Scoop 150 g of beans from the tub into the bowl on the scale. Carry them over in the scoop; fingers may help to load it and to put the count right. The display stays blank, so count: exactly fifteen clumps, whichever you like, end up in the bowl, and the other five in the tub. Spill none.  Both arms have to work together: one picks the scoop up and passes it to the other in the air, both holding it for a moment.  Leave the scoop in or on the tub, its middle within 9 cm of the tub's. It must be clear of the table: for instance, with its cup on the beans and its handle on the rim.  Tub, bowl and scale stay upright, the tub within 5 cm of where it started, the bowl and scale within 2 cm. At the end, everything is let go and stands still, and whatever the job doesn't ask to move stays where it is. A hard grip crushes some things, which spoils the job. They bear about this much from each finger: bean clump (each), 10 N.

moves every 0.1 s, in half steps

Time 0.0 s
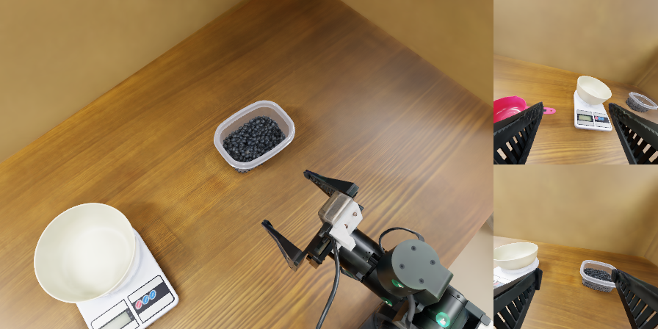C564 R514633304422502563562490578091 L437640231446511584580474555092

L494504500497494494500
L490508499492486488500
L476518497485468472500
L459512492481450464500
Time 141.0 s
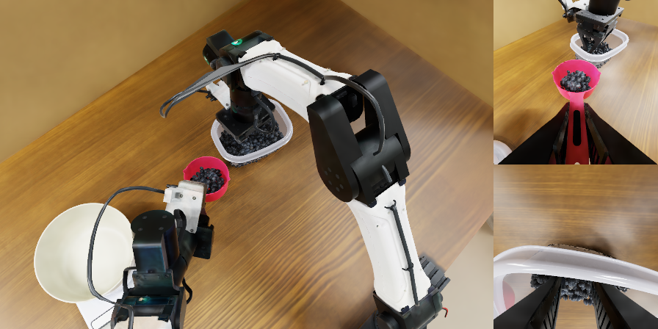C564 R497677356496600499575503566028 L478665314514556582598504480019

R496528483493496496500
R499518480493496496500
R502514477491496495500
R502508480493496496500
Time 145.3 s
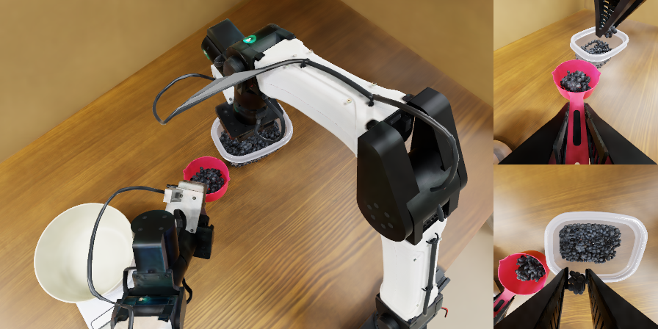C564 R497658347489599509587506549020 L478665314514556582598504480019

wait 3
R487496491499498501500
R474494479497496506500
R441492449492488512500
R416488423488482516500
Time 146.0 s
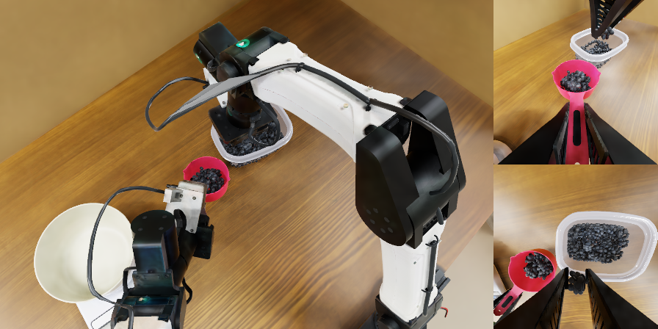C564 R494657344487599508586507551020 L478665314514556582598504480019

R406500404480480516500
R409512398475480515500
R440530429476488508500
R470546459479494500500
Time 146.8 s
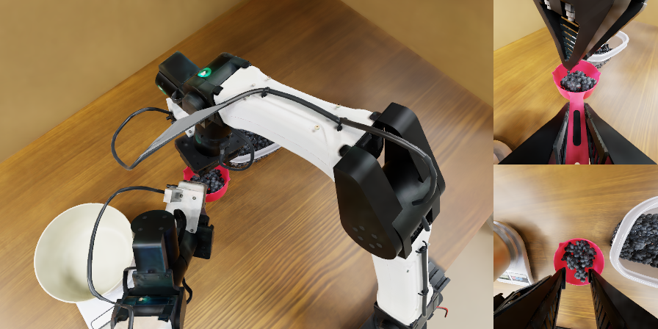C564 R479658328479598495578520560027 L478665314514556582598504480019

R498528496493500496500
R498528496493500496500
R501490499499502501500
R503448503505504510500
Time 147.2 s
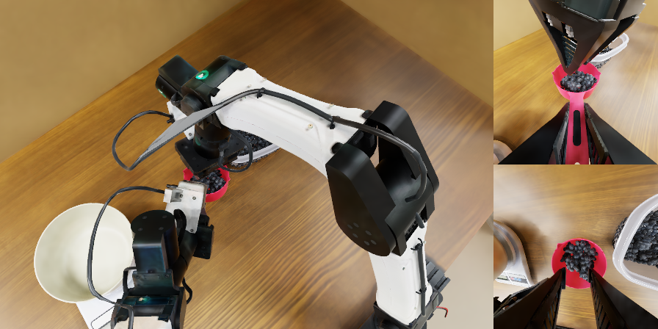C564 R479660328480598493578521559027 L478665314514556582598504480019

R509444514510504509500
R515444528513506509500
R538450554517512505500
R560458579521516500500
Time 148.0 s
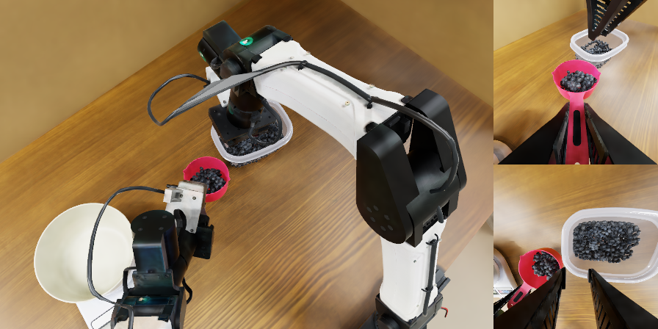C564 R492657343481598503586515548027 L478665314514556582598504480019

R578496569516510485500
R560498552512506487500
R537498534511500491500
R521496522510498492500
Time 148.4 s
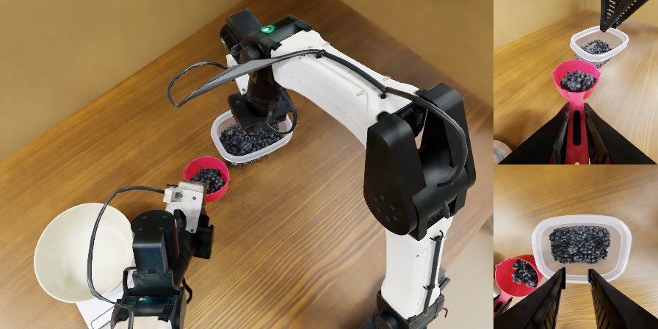C564 R501657351486599508590509543027 L478665314514556582598504480019

R515496519508498494500
R515496516505498494500
R513496515505498494500
R513496515507498495500
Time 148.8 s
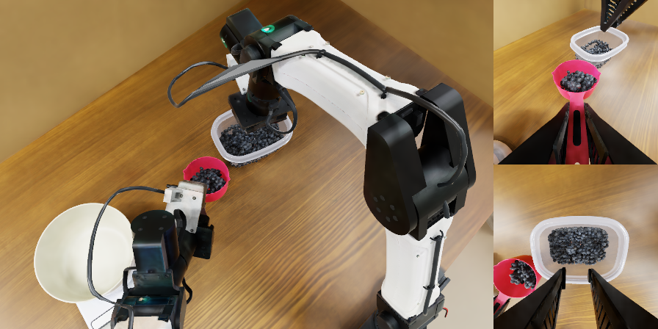C564 R502657351487599509589507544027 L478665314514556582598504480019

R512496514506498497500
R509496511
R503496506
R499496504
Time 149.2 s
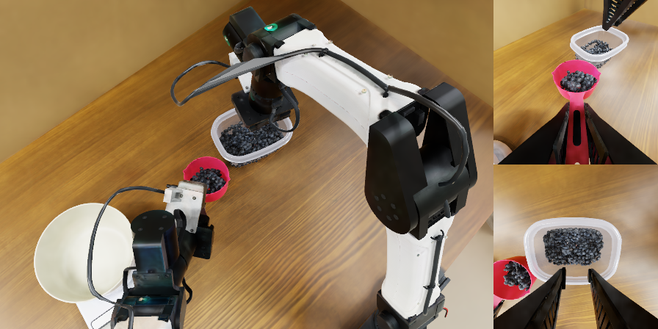C564 R503657353489599511589505545027 L478665314514556582598504480019

R497496503
R496498502
R496496502
R497498500
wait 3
R498514523507502495500
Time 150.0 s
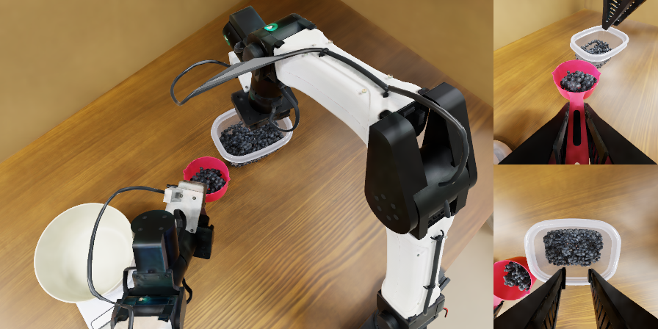C564 R503657353488599512589505545027 L478665314514556582598504480019

R496530545515502492500
R501556552513502485500
R510578542505504480500
R515584519496502480500
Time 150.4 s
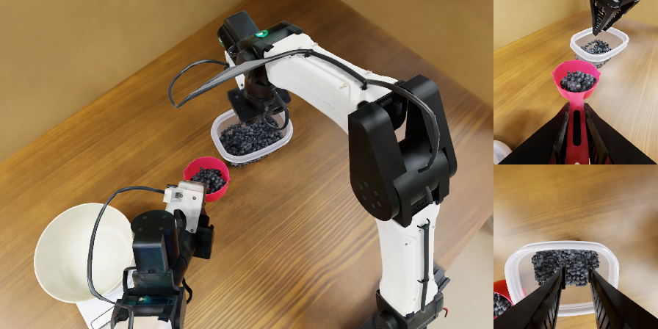C564 R502664361492598519590499544027 L478665314514556582598504480019

R514578502491500483500
R512564492488500486500
R511560488488500486500
R509550490490500491500
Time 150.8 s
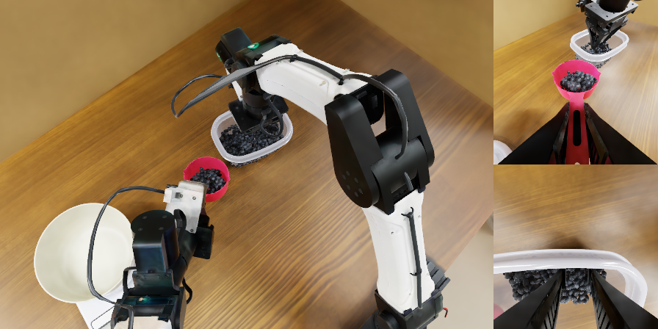C564 R503675361499599513590495544027 L478665314514556582598504480019

R511538491491500492500
R509524490493500493500
R509516487493498493500
R508512488494498495500
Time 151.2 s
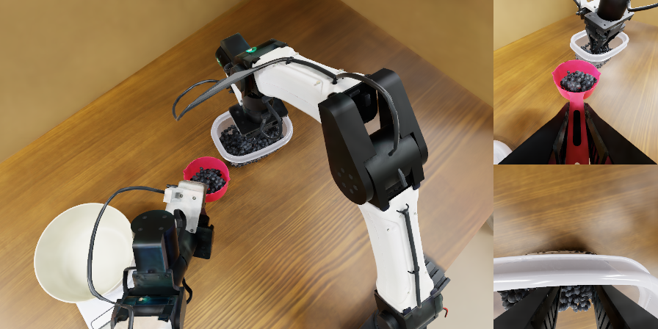C564 R504678361501599511590494544027 L478665314514556582598504480019

R508510491496498496500
R505510491496500496500
R507510490496500496500
R507510490496500496500
R507510490496500496500
R507510493
R505510494
R504508496
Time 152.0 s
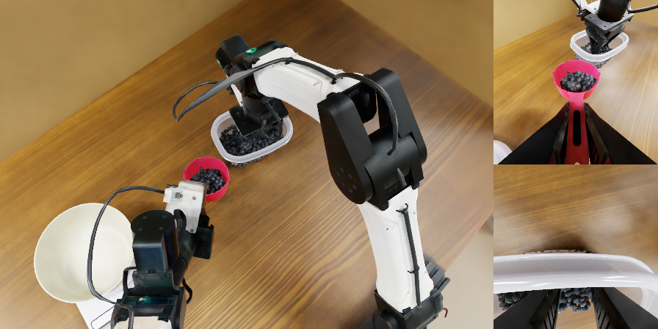C564 R504679360502599510589494544027 L478665314514556582598504480019

R504506496
R503504497
R501504496
R501504496
R503504497
R503504497
R503502497
R501502496
R501502496
R503502497
R503502497
R503502497499500499491
R501502496499500499491
R501502499
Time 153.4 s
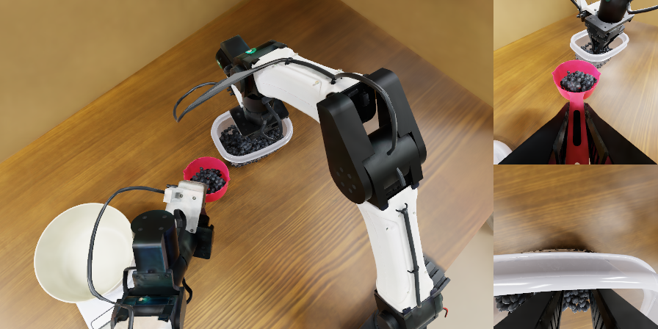C564 R505679360502599510589493544020 L478665314514556582598504480019

hold
hold
hold
R496478504506500503500
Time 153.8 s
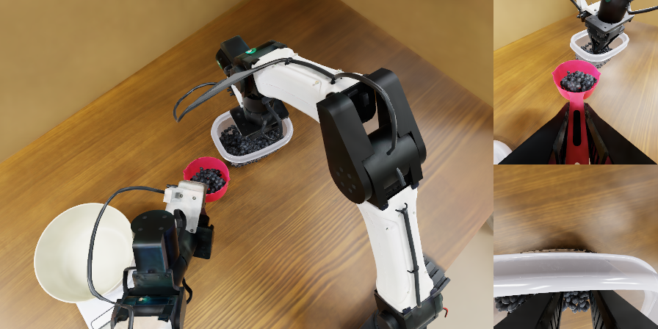C564 R505679360503599510589493544020 L478665314514556582598504480019

R493454510510500507500
R486416509518500513500
R481380509523498519500
R463360475517494523500
R444360440507490528500
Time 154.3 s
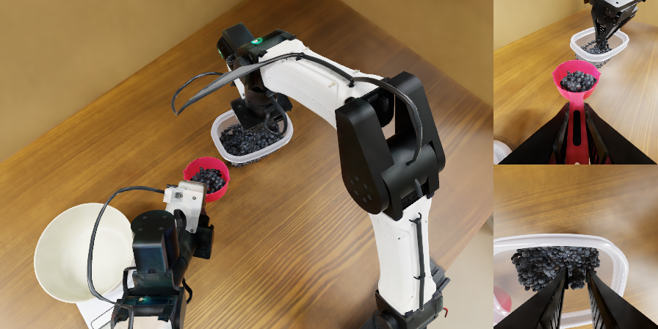C564 R504667358499599514589494545020 L478665314514556582598504480019

R437400426497490524500
R440438429491492522500
R460464458494496519500
R472468480499500516500
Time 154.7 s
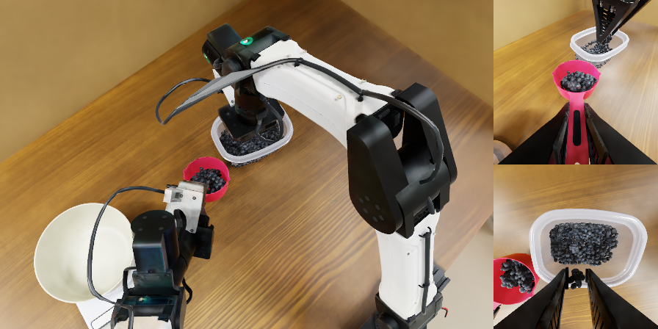C564 R499662348495600508587501549020 L478665314514556582598504480019

R480466492503502514500
R481464494505502513500
R483462495505500513500
R483464495505500513500
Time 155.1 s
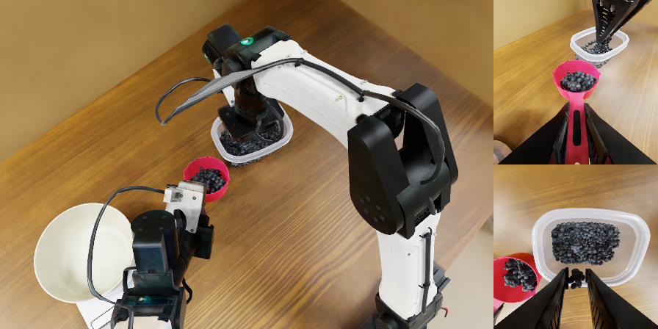C564 R498661348493599507587503549020 L478665314514556582598504480019

R484466496506500511500
R489478498505500507500
R493492499
hold
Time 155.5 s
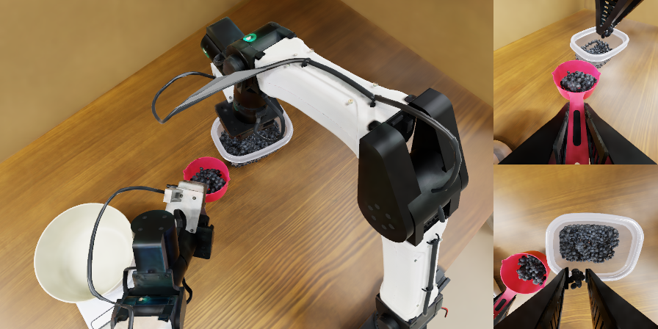C564 R497657347489599509587505549020 L478665314514556582598504480019

hold
hold
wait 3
R488502489497496503500
R475500477496494504500
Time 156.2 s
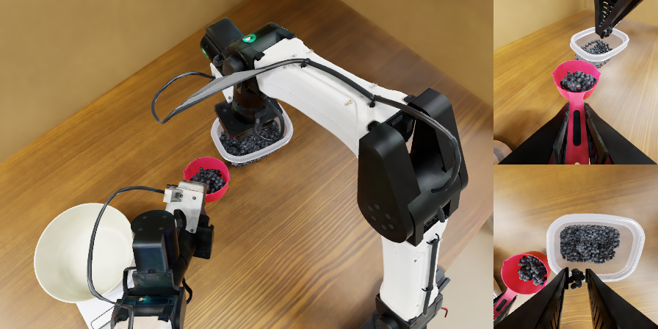C564 R496657347488599509587506549020 L478665314514556582598504480019

R444498449491488510500
R419494426487484515500
R411502408480480516500
R413508402475482515500
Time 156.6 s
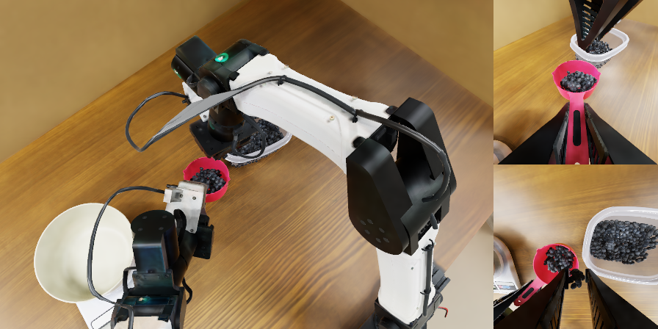C564 R483656335481598502581514558020 L478665314514556582598504480019

R443526432478488509500
R471542463482494499500
R494544486486500495508
R501538496490502493508
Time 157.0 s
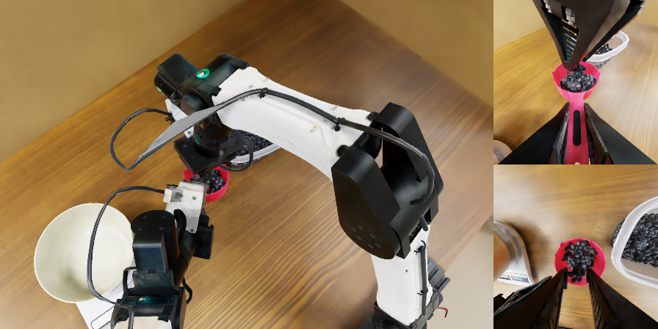C564 R478659328479598494578520560025 L478665314514556582598504480019

R500524497493500496505
R501520499494500497500
R500520500494500497500
R501520499496500496500
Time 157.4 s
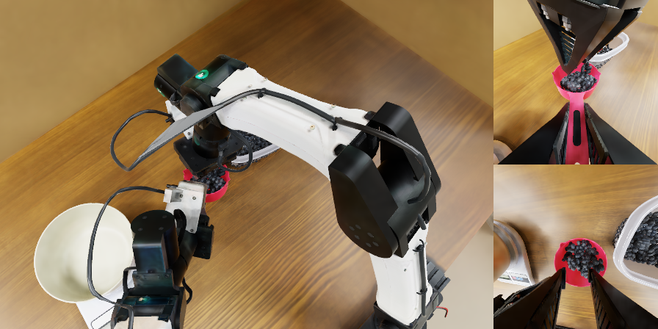C564 R478660328479598493578521559028 L478665314514556582598504480019

R503486503500502503500
R505448507508504510500
R512444516510506509500
R521446527512508508500
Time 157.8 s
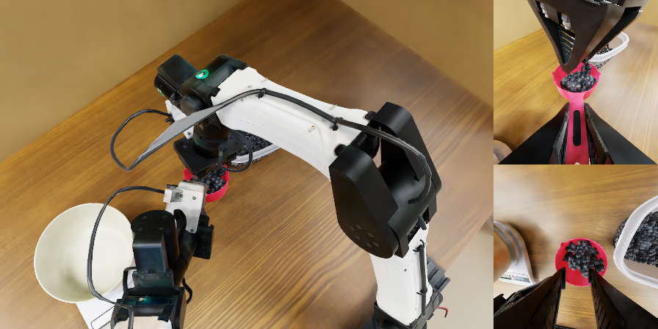C564 R478658328478597494578521559028 L478665314514556582598504480019

R545454552516512504500
R566462576518518498500
R586472592521520492500
R596480596522518488500
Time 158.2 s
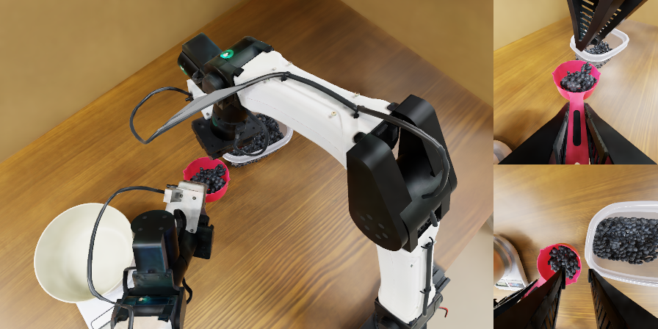C564 R485657336478598498583520552028 L478665314514556582598504480019

R599486590522516485500
R599492588520514484500
R579494567516510485500
R562496551512506487500
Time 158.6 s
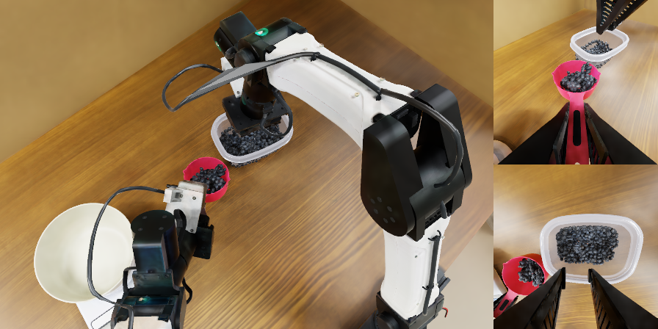C564 R499657350485599507589511544028 L478665314514556582598504480019

R537496531509502490500
R522496520510498492500
R515494516508498494500
R515496513505498494500
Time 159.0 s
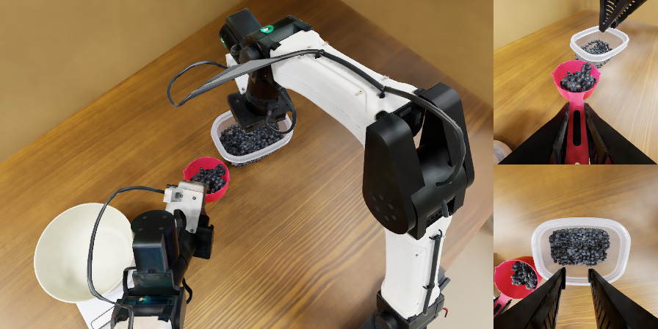C564 R501657351486599509590509544028 L478665314514556582598504480019

R516496512505498494500
R516496512504498496500
R513496509
R509496508
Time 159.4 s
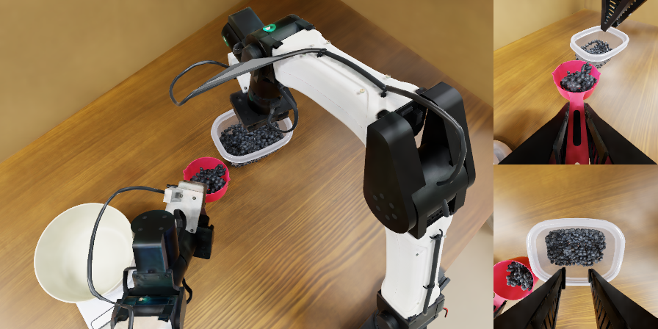C564 R502658352488599510589507544028 L478665314514556582598504480019

R504496504
R500496503
R499496501
R499496501
R499496501
R499496501
R499496501
R499496501
R499496501
R499496501
R499496501
R476510505496480502500 L501500501501500501490
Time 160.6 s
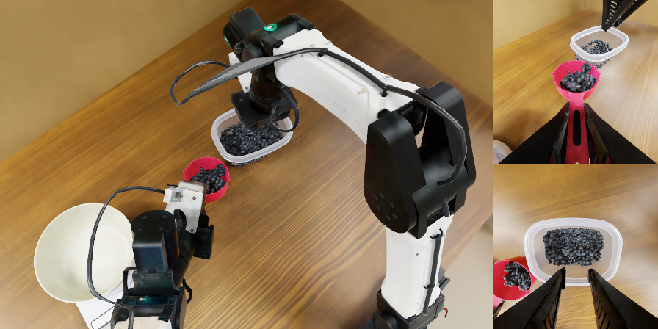C564 R503657353489599510589506545028 L478665314514556582598504480019

R455526511489460503500 L501500501504500501490
R445556507482450502500 L500502503
R447584495475446501500 L501508499504500498490
R465586485473460500500 L501514496504500498490
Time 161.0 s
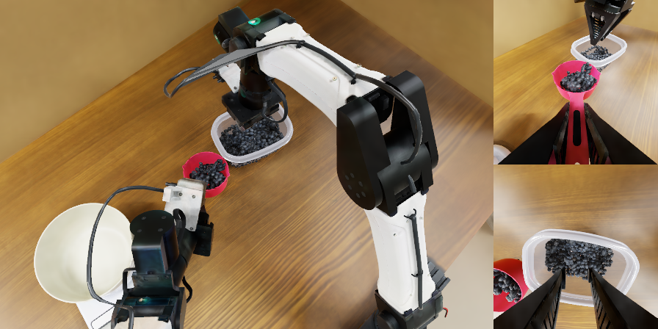C564 R499663356489599502580508559028 L478663315514552584598505480019

R475578480477474498500 L503518494504500498490
R485562478482486499500 L502524491503500497490
R486554479486492498500 L502528491501500496490
R488544481487494499500 L504530493498500496490
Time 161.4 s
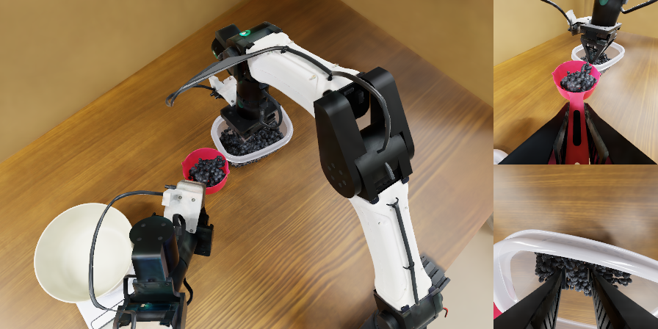C564 R498674354492599491575512565028 L478662316514546587598506481019

R489540482489494501500 L504530493498500496490
R488528484492496500500 L504526493498502496490
R488526484492496500500 L504526493498502496490
R488524484492496500500 L505526491
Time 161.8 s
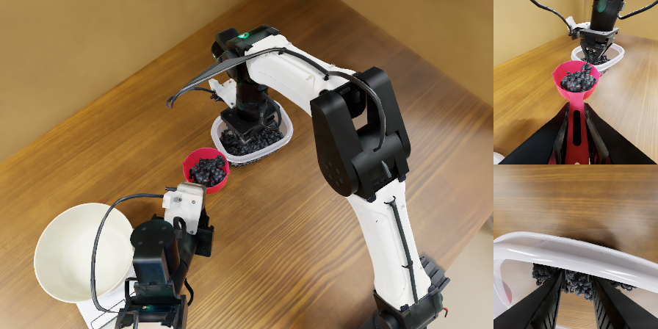C564 R498676354493599490575512565028 L478662316514544588598506481019

R488524484492496500500 L505526491
R491524483492496500500 L504520493
R489524482492496500500 L503508497
R492522482493496499500
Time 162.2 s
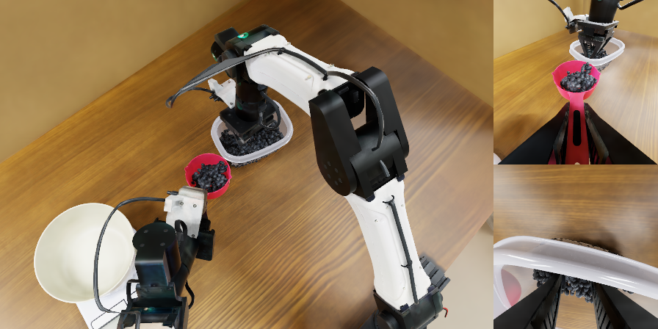C564 R498676354492599489574513566028 L478666315516546587598504480019

R494520483493498499500
R497518486494498497500
R501518490
R507510495
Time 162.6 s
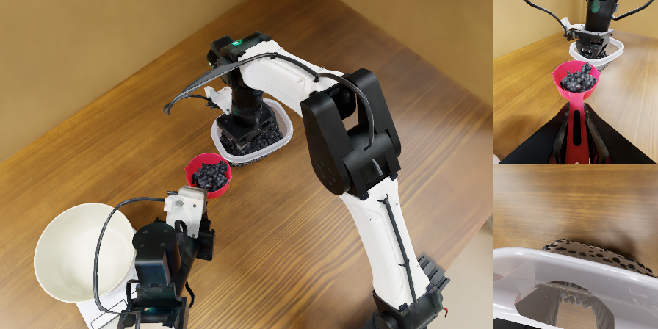C564 R496679352492599486573516566028 L478665315516546587598504480019

R507494501
R507494501
R507494501
R507494501
R506494500
R506494500
R506494500
R504494501
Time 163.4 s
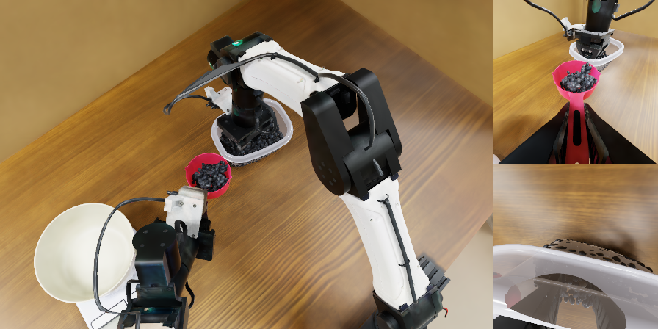C564 R496679352492599486573516566028 L478665315516546587598504480019

R504494501
R503494503
R501496501
R500496503
R500496503
R500496503
R500496503
R499496501
R499496501
R500496503
R500496503501500501491
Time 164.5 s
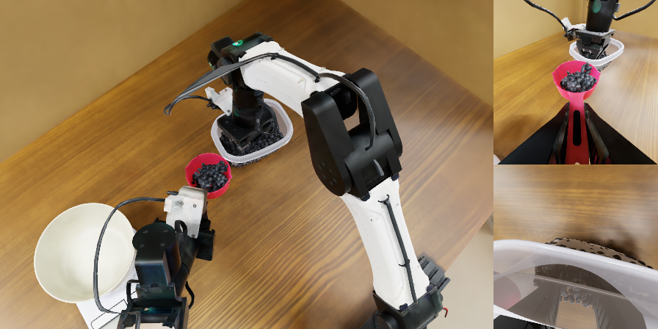C564 R496679351493599485573515566028 L478665315516546587598504480019

R499496501501500501491
R496496502500500503495
R494496500
R494496500
R494496500
R492472506506500505500
R489448512510500509500
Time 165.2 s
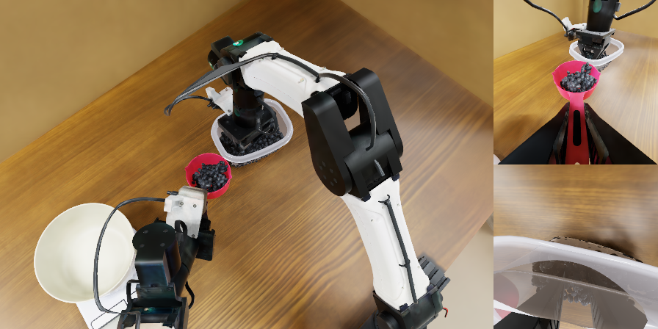C564 R497678352493599487573514566021 L478665315516546587598504480019

R487412515519502515500
R485388513526506516500
R490388499528516514500
R497402486524526509500
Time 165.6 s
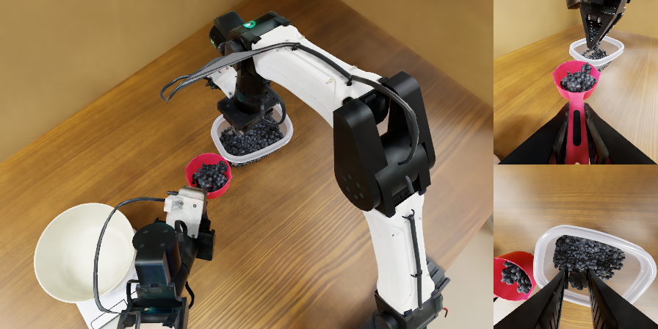C564 R496661352485599499575512565021 L478665315516546587598504480019

R499446475517532502500
R499480472510534495500
R503502473505532494500
R503508481505530494500
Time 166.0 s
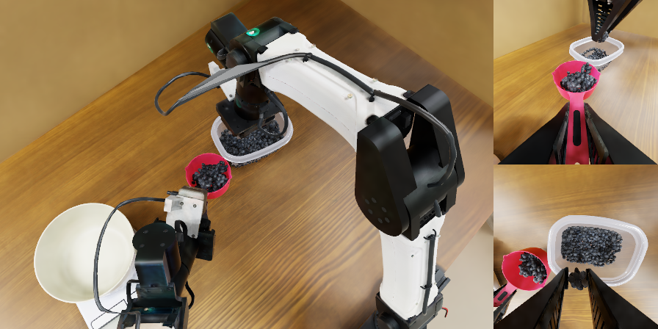C564 R497657347486599506583508555021 L478665315516546587598504480019

R501500493506520497500
R497494500506512500500
R496494504506508500500
R496494504506504500500
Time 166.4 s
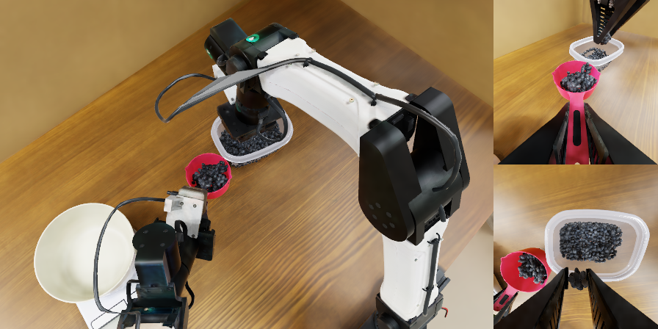C564 R497658346488599507587507550021 L478665315516546587598504480019

R495496506506504500500
R493496505
R494496503
R496496502
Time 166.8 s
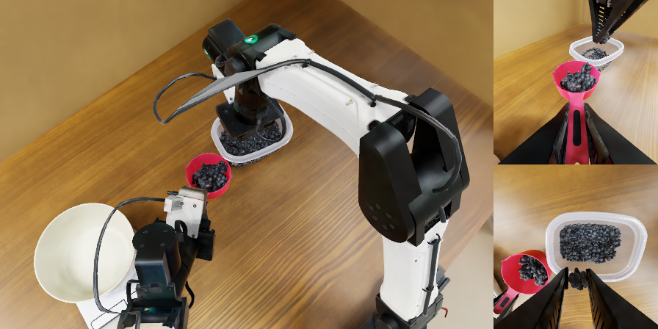C564 R497657347488599509587506549021 L478665315516546587598504480019

hold
hold
hold
R484496494499496504500
R470494486499494507500
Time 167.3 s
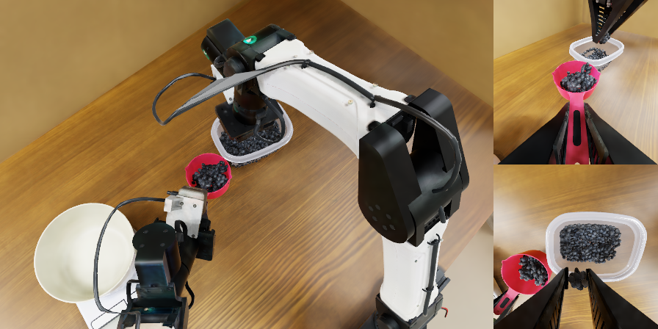C564 R496657346488599509587506549021 L478665315516546587598504480019

R437490462495488514500
R411486443493484523500
R399494427486482525500
R401504415478482524500
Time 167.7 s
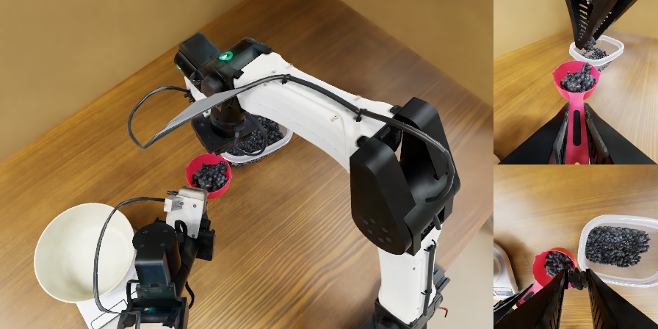C564 R484656338480598506581513557021 L478665315516546587598504480019

R433522436477488514500
R460538464479494505500
R482538487485498502508
R488538495487500499508
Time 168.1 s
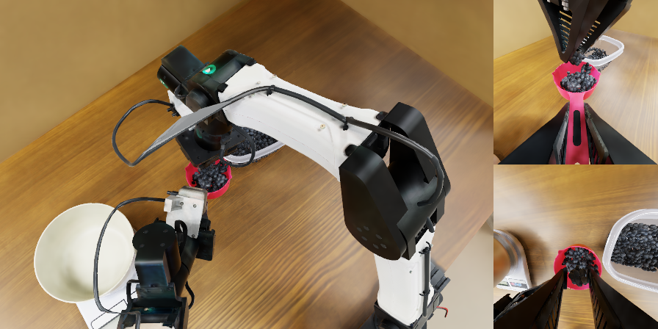C564 R478657332476597501579519559026 L478665315516546587598504480019

R491530495489498501500
R493528496490500499500
R493528496490498499500
R493530496490498499500
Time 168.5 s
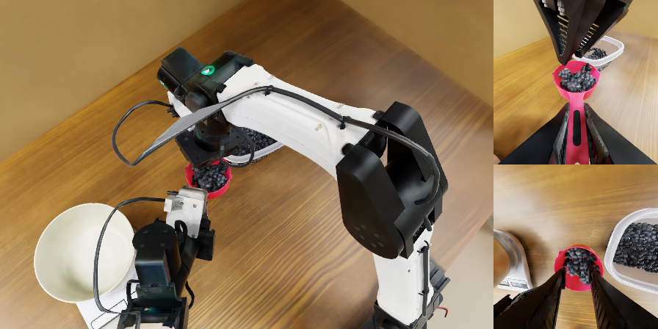C564 R478658332476597499579520558028 L478665315516546587598504480019

R497492500496500504500
R499448504505502513500
R509442517509504511500
R518444525512506508500
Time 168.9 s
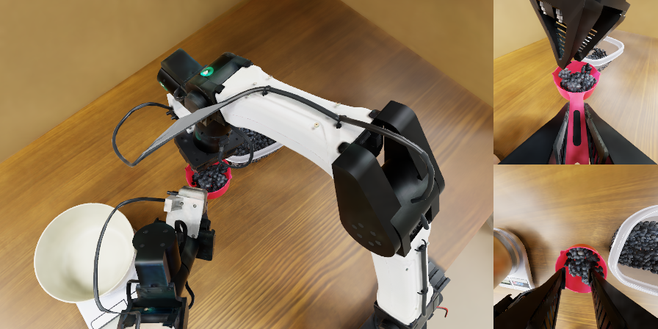C564 R477658331475597497578522558028 L478665315516546587598504480019

R543450548514512502500
R567458569517516496500
R590468582518518492500
R602474587521518486500
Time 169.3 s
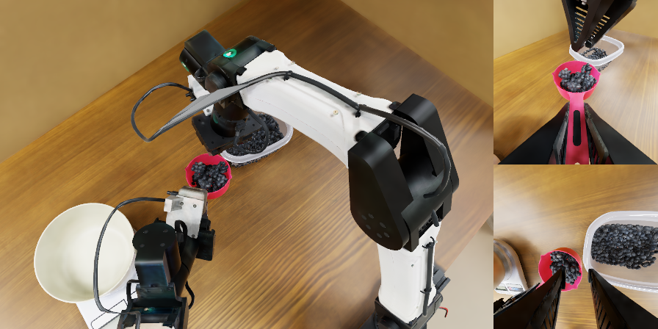C564 R486657341476597502584519551028 L478665315516546587598504480019

R606482580518516481500
R605492572515514478500
R583494557512508481500
R563494544511504485500
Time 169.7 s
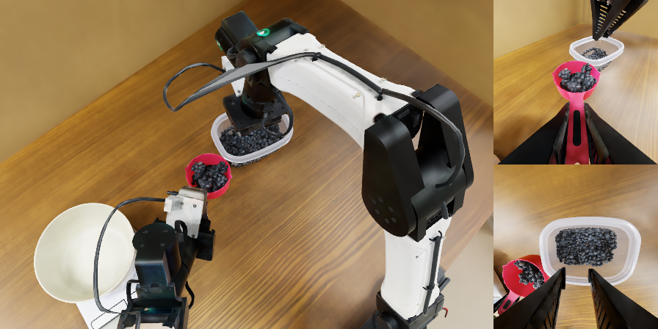C564 R499657351484598508589511544028 L478666315516546587598504480019

R538494527508500488500
R523492516505498491500
R519492512504498493500
R518492513505500494500
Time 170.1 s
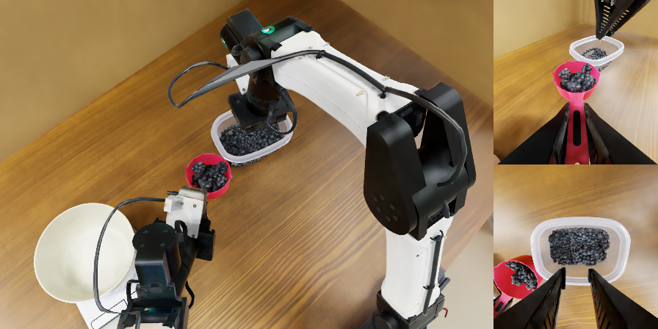C564 R501658351486599509589509544028 L478666315516546587598504480019

R515492513505500494500
R515492513505500494500
R513492512
R508494510
